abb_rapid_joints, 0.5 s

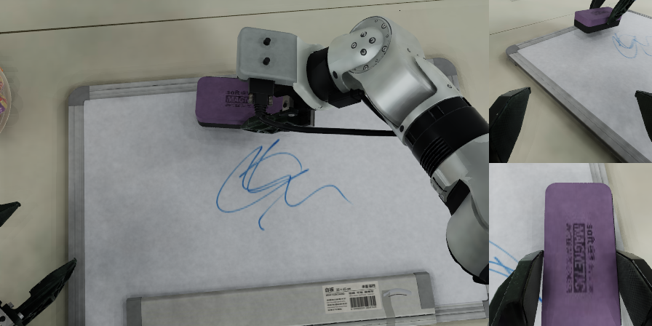R joints -84 -25 64 55 37 12 59, 375 6 48, 10 68 -73, 99 -12 3, 49. L joints 9 41 28 -2 -33 6 -68, 233 225 65, 67 -70 -23, -71 -70 7, 82. Camera 96 29 672, 32 -2 -95, -6 -100 0
T_ROB_R: MoveAbsJ [-83.9,-25.5,64.4,55.1,36.6,12.5,59.2], vmax, fine, tool0;
T_ROB_R: g_MoveTo 49.0;
T_ROB_L: MoveAbsJ [9.0,41.1,28.3,-2.4,-33.1,6.1,-68.5], vmax, fine, tool0;
T_ROB_L: g_MoveTo 81.8;

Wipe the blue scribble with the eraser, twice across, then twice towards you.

T_ROB_R: MoveAbsJ [-80.8,-26.7,65.8,52.5,35.9,9.4,59.6], vmax, fine, tool0;
T_ROB_R: g_MoveTo 5.4;
